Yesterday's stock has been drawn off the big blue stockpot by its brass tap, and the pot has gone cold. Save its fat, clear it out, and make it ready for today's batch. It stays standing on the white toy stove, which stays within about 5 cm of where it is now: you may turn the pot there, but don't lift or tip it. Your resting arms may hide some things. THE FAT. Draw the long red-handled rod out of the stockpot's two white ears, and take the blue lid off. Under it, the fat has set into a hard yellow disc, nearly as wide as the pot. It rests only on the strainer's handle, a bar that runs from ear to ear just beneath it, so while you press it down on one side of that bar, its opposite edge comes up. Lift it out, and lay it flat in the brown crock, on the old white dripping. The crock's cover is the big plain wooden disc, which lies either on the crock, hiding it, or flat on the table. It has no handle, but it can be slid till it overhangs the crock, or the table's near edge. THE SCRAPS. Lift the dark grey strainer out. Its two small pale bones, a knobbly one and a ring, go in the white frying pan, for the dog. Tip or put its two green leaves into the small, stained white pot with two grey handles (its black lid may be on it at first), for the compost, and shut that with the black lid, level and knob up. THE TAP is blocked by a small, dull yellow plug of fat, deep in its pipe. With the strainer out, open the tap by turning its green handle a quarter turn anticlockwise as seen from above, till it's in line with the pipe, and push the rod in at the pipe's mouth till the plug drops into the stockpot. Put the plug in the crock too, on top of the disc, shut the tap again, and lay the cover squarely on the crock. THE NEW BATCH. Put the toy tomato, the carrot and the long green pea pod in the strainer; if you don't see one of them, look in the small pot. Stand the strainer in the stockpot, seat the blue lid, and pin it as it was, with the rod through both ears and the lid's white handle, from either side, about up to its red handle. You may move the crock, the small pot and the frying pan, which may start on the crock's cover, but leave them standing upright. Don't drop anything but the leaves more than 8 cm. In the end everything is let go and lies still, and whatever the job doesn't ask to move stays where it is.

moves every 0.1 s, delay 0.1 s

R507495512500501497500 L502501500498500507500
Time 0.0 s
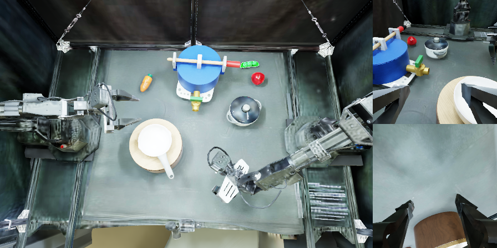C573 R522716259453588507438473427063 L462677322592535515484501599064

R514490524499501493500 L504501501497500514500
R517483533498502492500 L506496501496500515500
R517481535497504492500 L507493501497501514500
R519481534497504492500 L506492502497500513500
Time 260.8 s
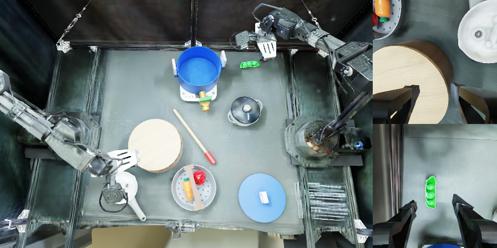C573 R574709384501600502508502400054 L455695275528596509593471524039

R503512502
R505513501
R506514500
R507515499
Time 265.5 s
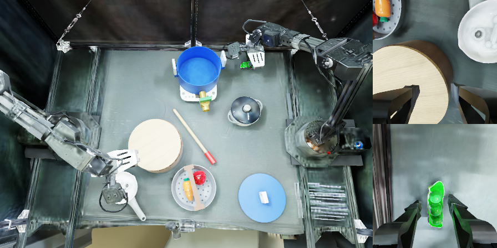C573 R570728387500600502507502400032 L455695275528596509593471524039

R499502497499499500475
R500502497499500500476
R500502497499500500475
R500487497
R500472496
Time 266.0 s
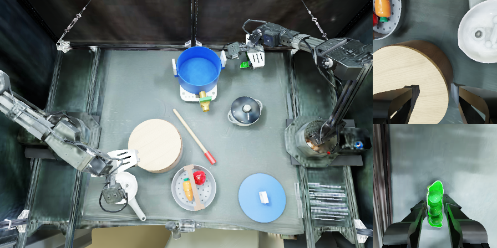C573 R570728386500600501507501400025 L455695275528596509593471524039

R502451493501499500490
R504437491
R507432485502498501490
R508431483502498501490
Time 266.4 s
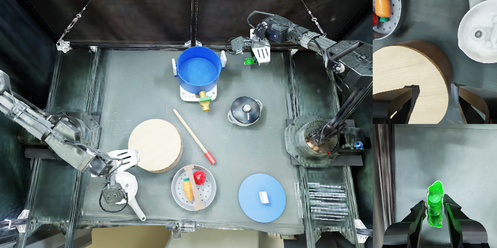C573 R571714383501600500508500400025 L455695275528596509593471524039

R506435475503496501490
R503439468503494501490
R495456462504492501490
R490474459503490500490
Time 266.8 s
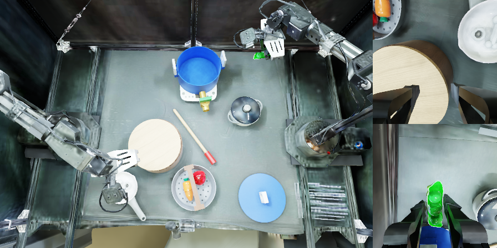C573 R574692374500600503512503401025 L455695275528596509593471524039

R487486458503490500490
R491492470502493500490
R490496470502493500490
R489500467503492500490
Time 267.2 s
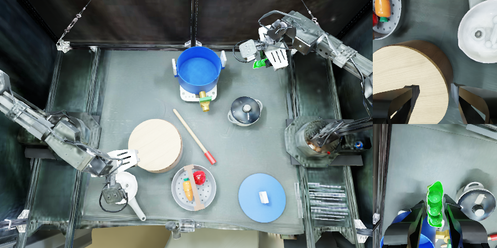C573 R570687362499600507522507403025 L455695275528596509593471524039

R485501460503490500490
R487501470503493500490
R488501471503493500490
R487501468503492500490
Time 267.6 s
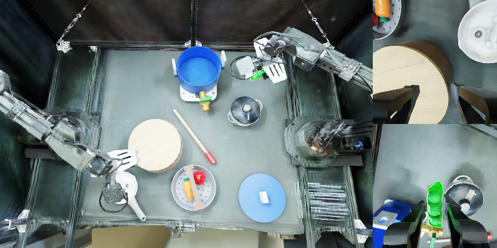C573 R566686352498599511532511406025 L455695275528596509593471524039

R485502461503490500490
R488502470502492500490
R489502471503493500490
R488502468503492500490
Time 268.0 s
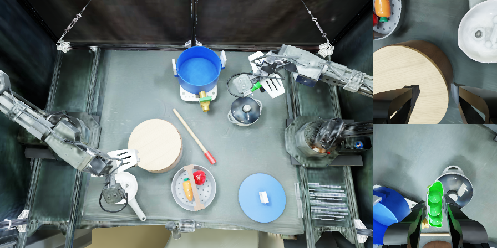C573 R562686341496599514541514410025 L455695275528596509593471524039

R484502461504490500490
R488502471503492500490
R489502471502492500490
R488502468503492500490
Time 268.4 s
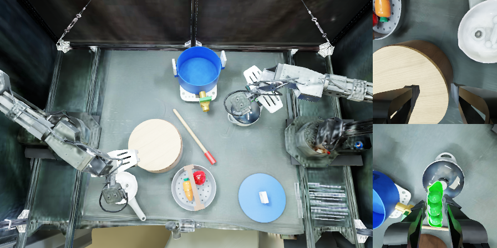C573 R558686330494598517549518415025 L455695275528596509593471524039

R485503461503490500490
R489502470502492500490
R489503471502493501490
R488503469503492501490
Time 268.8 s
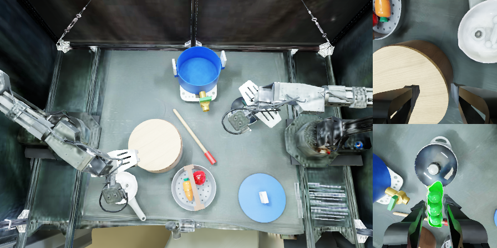C573 R553686320491598519557521420025 L455695275528596509593471524039

R485503460503490502490
R488504470502492501490
R487503471501492501490
R485502468501492503490
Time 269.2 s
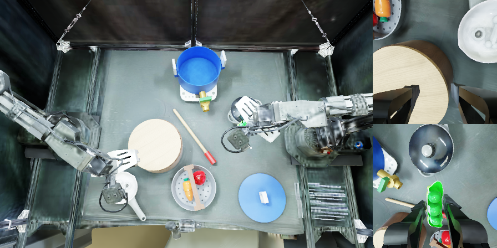C573 R550687309487597521564524427025 L455695275528596509593471524039

R481500461502490504490
R485500469502492503490
R485500469501492503490
R483499467501492504490
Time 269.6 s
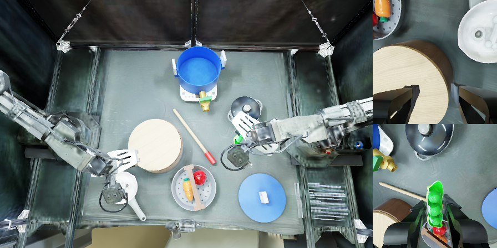C573 R546687299482596521570528434025 L455695275528596509593471524039

R481499460501490504490
R485499469501492503490
R486500469501492504490
R483500465501492504490
